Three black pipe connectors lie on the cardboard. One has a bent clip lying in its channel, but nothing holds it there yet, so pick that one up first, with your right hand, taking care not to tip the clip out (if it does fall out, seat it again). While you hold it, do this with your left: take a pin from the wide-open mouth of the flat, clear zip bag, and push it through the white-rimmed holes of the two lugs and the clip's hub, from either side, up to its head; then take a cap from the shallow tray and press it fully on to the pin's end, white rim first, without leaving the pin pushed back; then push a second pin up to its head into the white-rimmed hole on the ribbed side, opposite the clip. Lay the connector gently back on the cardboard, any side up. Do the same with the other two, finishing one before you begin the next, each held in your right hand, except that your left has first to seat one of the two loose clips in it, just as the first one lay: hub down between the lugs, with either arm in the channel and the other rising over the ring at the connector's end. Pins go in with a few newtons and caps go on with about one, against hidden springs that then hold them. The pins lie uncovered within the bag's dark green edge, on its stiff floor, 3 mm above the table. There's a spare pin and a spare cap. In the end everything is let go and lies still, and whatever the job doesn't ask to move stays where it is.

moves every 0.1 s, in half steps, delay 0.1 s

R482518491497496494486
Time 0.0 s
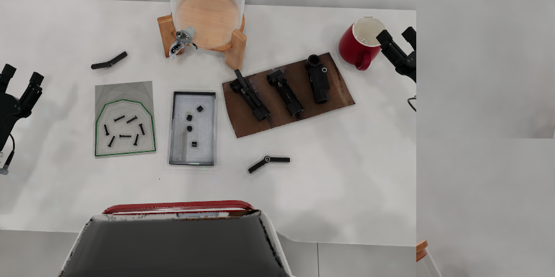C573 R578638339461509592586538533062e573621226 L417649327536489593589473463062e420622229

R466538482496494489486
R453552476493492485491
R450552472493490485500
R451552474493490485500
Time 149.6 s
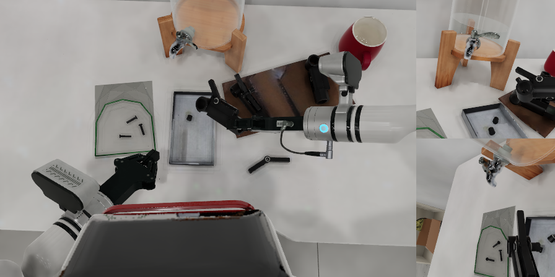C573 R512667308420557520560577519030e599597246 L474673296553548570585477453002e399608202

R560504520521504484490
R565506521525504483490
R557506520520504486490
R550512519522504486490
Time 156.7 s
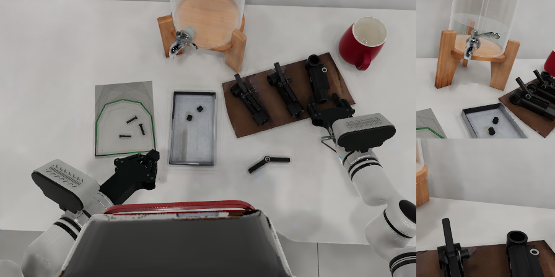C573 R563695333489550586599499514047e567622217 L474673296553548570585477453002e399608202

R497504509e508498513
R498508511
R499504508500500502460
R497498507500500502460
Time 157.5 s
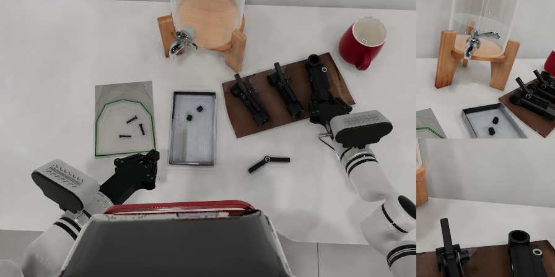C573 R563696335488550586599500513030e567622220 L474673296553548570585477453002e399608202

hold
hold
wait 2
R500486502
R500476502
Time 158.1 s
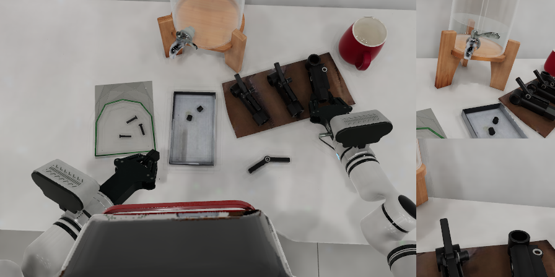C573 R563695335488550586599501513030e568622219 L474673296553548570585477453002e399608202

R494464491502494500490
R490460479502492500490
R479462461504484501490
R468468447505478503490
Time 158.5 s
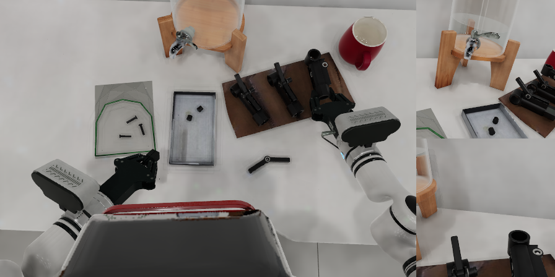C573 R560688333484549586598501518030e574619215 L474673296553548570585477453002e399608202

R475480452503482504490
R473480452503482504490
R466478445505478505490
R463478444505476505490
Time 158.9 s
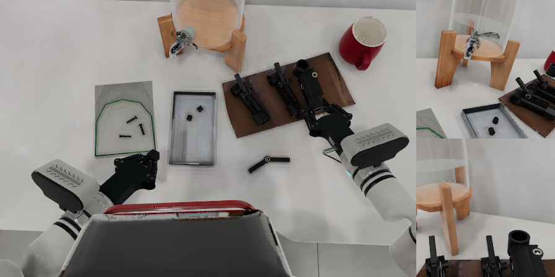C573 R554682323470545584595503532030e579616208 L474673296553548570585477453002e399608202

R466478445505478505490
R463474444507476505490
R463476444505476507490
R465478443505476507490
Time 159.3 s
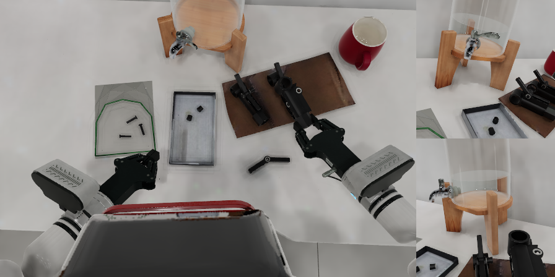C573 R545677312454540579587505548030e581613202 L474673296553548570585477453002e399608202

R463478442505476505490
R463480444505478505490
R463482444505476505490 L511498504497504505515
R461484440505476507490 L522498508496510509515
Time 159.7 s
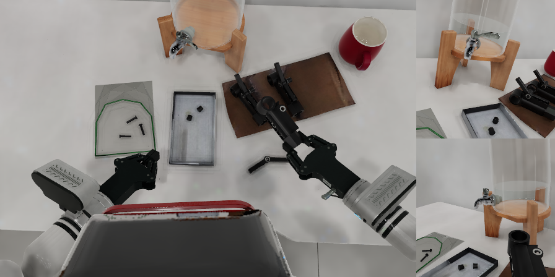C573 R538673300439535571577506563030e584610200 L475673295553549570585476453004e398607205

R466486445505478505490 L519494517498512513510
R463490444505476505490 L528496521495512517500
R461494440507474505490 L542494521491516520500
R462496446505476507490 L541490523493518518500
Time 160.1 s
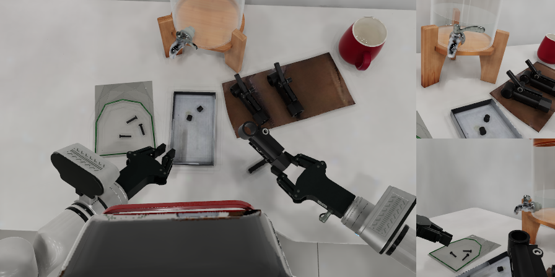C573 R531670290428530563567506574030e585609199 L479673297553555564583481448016e390605225

R462496446505478507490 L542494521493518518500
R459496442507476507490 L546498516491518520500e538478607
R460498446505476505490 L547494514493516516500e542482586
R460498448505476505490 L551502501490516514500
